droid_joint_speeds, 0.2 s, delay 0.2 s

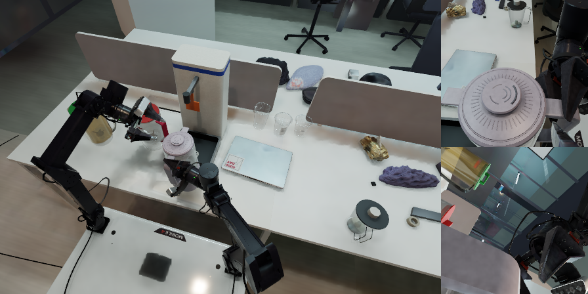R joints 43 61 44 20 -30 -126, 206 13 329, 26 96 3, -55 13 83, 24. L joints -17 92 119 -78 59 49, 280 72 403, 6 -91 -41, -100 -7 1, 87. Camera -210 -290 1056, 58 15 -80, 27 -96 1

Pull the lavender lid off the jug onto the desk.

[-0.02, 0.01, 0.01, 0.01, -0.04, -0.01, 1.00, -0.16, -0.23, -0.57, 0.69, -0.11, -0.42, 0.00]
